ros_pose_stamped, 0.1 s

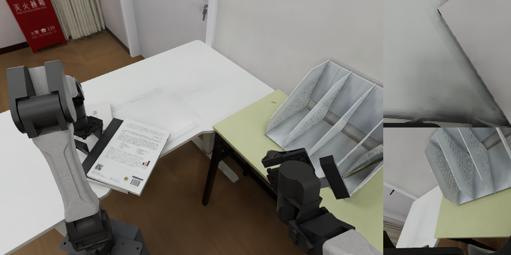R 290 -127 174, 95 -7 -30, -28 -62 -73, 59. L 298 458 18, -3 17 -99, 100 -1 -3, 74. Camera -119 -4 716, 64 17 -75, 27 -96 2
right_pose: {position: {x: 0.2896, y: -0.1272, z: 0.1742}, orientation: {x: -0.717, y: 0.369, z: -0.545, w: 0.231}}
right_gripper: {position: 0.0589}
left_pose: {position: {x: 0.2978, y: 0.4582, z: 0.0178}, orientation: {x: -0.708, y: -0.701, z: -0.047, w: 0.070}}
left_gripper: {position: 0.0740}

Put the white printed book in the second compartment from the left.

right_pose: {position: {x: 0.2884, y: -0.0918, z: 0.1706}, orientation: {x: -0.686, y: 0.406, z: -0.524, w: 0.299}}
right_gripper: {position: 0.0584}
left_pose: {position: {x: 0.3045, y: 0.4213, z: 0.0088}, orientation: {x: -0.721, y: -0.691, z: -0.034, w: 0.043}}
